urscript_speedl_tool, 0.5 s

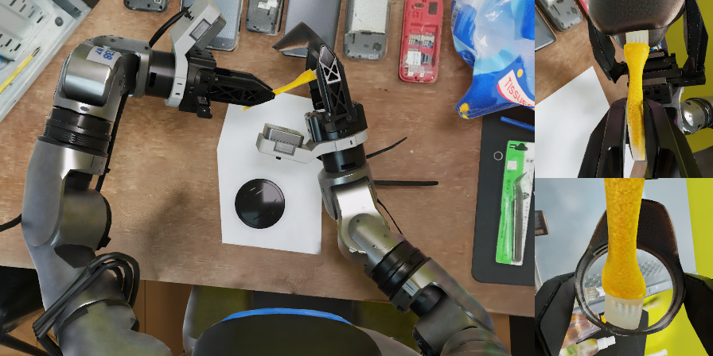R 26 759 156, -23 -26 94, 13 -96 -23, 68. L -35 765 116, 93 35 -11, 25 -84 -49, 11. Camera 878, -4 100 3, 100 4 0

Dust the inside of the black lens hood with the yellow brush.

speedl(in_tool([-0.001, 0.001, 0.000, 0.00, 0.00, 0.00]), a=5) # right
rq_move(169) # right
speedl(in_tool([0.010, 0.023, -0.034, -0.08, 0.57, 0.07]), a=5) # left
rq_move(255) # left
